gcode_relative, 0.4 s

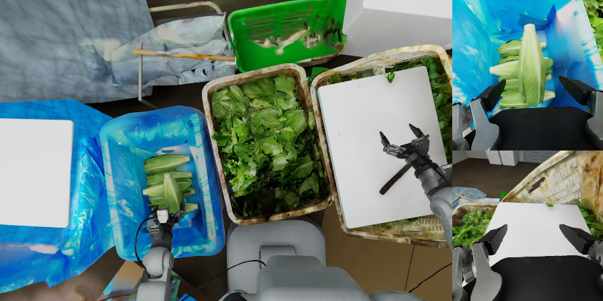R 544 -330 657, 78 22 -58, 27 -96 1, 100. L 243 507 453, 52 8 -85, 14 -99 -1, 100. Camera 440 194 1684, 2 6 -100, 0 -100 -6

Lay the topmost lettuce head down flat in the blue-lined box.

T2 G91 G1 X11.4 Y2.3 Z-25.0 A0.1 B0.1 C-0.1 S100.4
